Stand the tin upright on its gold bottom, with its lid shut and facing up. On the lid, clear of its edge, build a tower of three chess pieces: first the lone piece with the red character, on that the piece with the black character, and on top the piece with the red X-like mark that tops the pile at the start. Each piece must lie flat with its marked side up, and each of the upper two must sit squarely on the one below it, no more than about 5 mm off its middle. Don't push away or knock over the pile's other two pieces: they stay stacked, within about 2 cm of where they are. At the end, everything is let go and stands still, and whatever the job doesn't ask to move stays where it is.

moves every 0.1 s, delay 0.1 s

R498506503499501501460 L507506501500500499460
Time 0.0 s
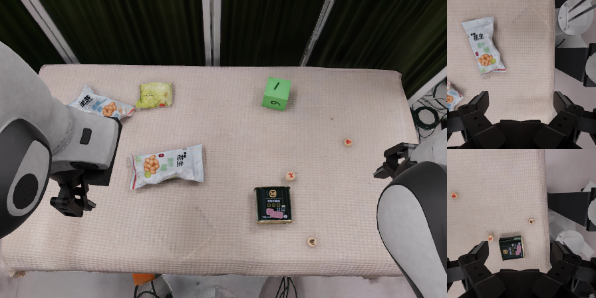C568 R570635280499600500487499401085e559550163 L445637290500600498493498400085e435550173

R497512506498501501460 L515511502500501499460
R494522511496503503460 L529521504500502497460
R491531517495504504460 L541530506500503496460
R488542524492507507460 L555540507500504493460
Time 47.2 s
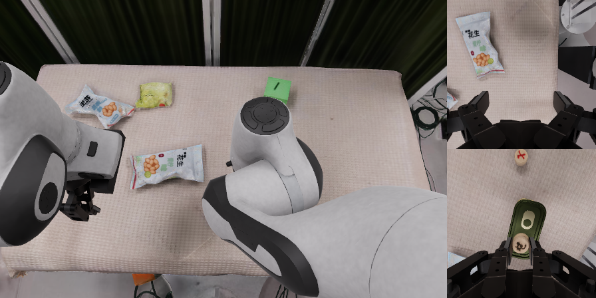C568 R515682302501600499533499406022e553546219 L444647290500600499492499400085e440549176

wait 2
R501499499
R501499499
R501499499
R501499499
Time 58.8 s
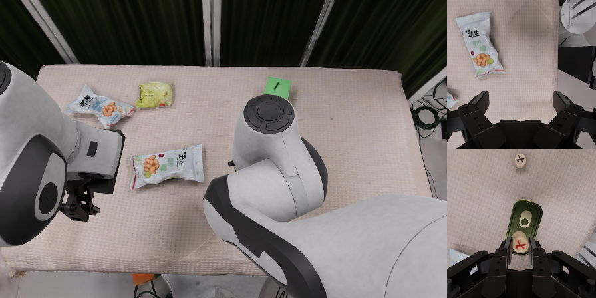C568 R516679302500600500534500406022e554545216 L444647290500600499493499400085e440549176

hold
hold
hold
hold
R501500499500500500522
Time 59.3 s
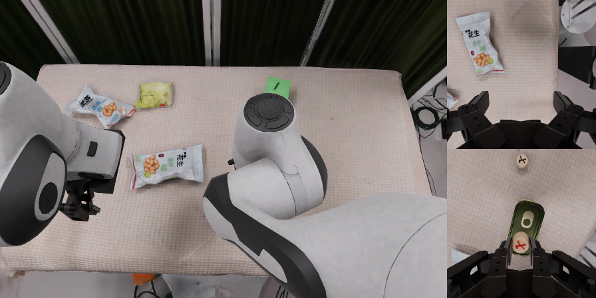C568 R516679302500600500534500406022e554545217 L444647290500600499493499400085e440549176

R501500499500500500522
R501500499500500500522
R501500499500500500513
R501500499500500500505
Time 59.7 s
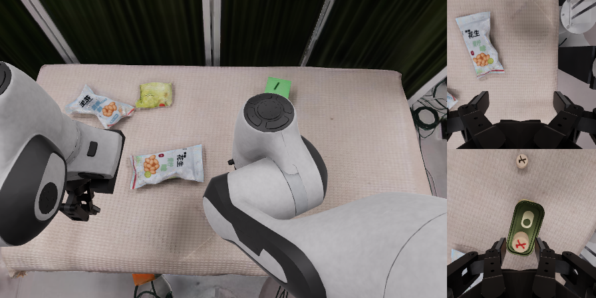C568 R516679302500600500534500406042e554545217 L444647290500600499493499400085e440549176

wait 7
R500492499
R500484499
R502468500500500500515
R504455500500500500515
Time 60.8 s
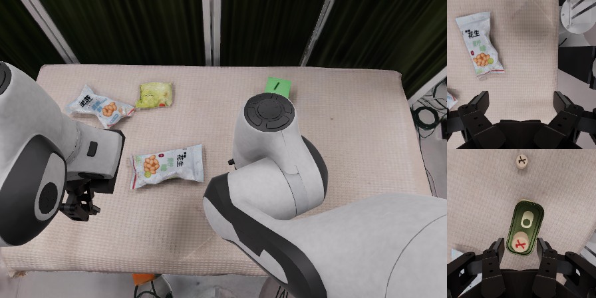C568 R516678302500600500534500406046e554545215 L444647290500600499493499400085e440549176

R511450503500500500511
R517450505
R520461506
R520471506
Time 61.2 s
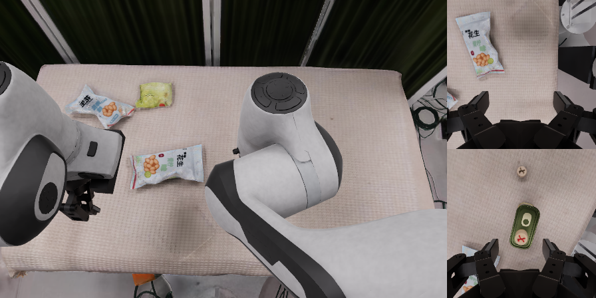C568 R519666304501600501533500405059e557543208 L444647290500600499493499400085e440549176

R514483504
R508490501
R503494500
R501495499
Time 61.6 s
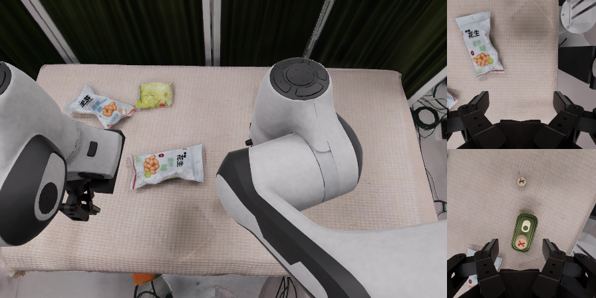C568 R523661305501600501532501405059e559543205 L444647290500600499493499400085e440549176

R501495500
R501495500
R500495500
R500496500
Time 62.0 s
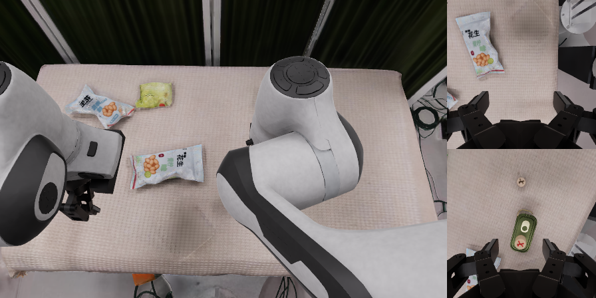C568 R523661305501600500533500406059e559543205 L444647290500600499493499400085e440549176

R499497500
R498499499
R497500499
R497501499
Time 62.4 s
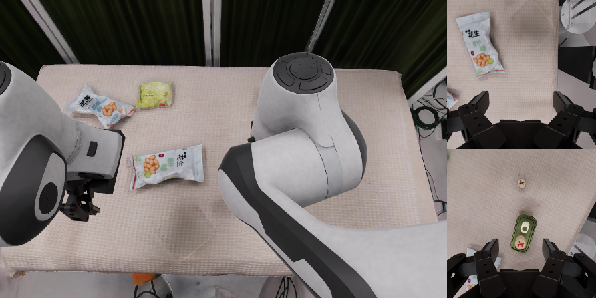C568 R524660305501600500534500406059e559543205 L444647290500600499493499400085e440549176

R498501499
hold
hold
hold
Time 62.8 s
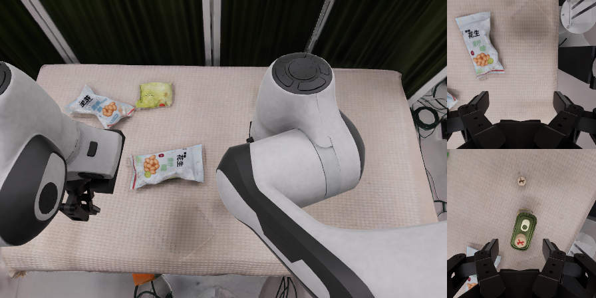C568 R523660305500600500534500406059e559543205 L444647290500600499493499400085e440549176

hold
hold
hold
hold
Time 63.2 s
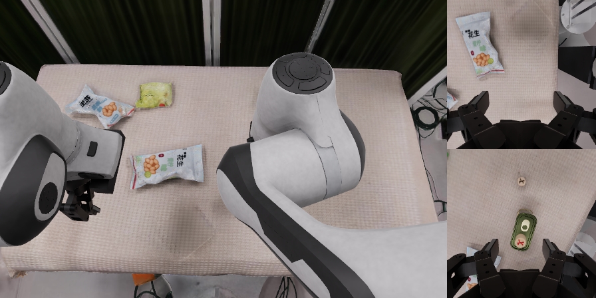C568 R523660305500600500534500406059e559543205 L444647290500600499493499400085e440549176

hold
hold
hold
hold
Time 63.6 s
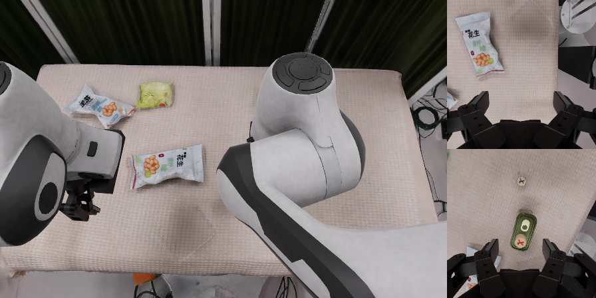C568 R523660305500600500534500406059e559543205 L444647290500600499493499400085e440549176

hold
hold
hold
hold
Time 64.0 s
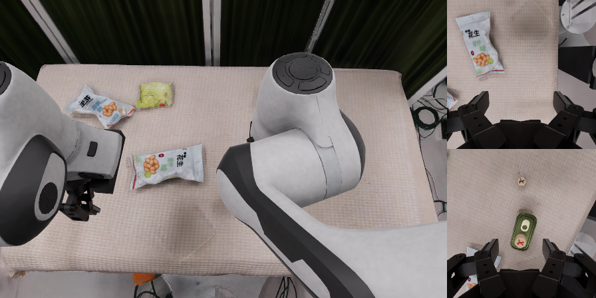C568 R523660305500600500534500406059e559543205 L444647290500600499493499400085e440549176

done
